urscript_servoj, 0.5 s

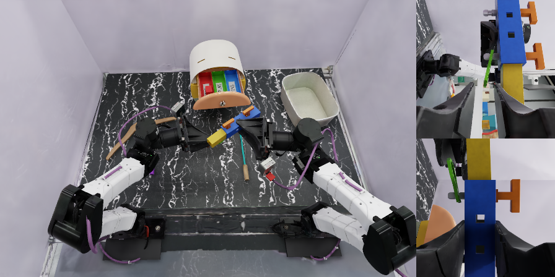R joints 25 57 33 28 -59 -87, 230 -52 312, 9 100 2, -2 -2 100, 32. L joints -24 68 32 38 53 -91, 213 38 276, 22 -97 2, -2 2 100, 25. Camera -178 25 951, 50 2 -86, 0 -100 -3
servoj([0.4380, 0.9881, 0.5804, 0.4909, -1.0332, -1.5138]) # right
rq_move(165) # right
servoj([-0.4250, 1.1943, 0.5623, 0.6643, 0.9221, -1.5827]) # left
rq_move(186) # left

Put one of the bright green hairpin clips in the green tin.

rq_move(255) # right
servoj([-0.4929, 1.2312, 0.5839, 0.6989, 0.8457, -1.5715]) # left
rq_move(187) # left
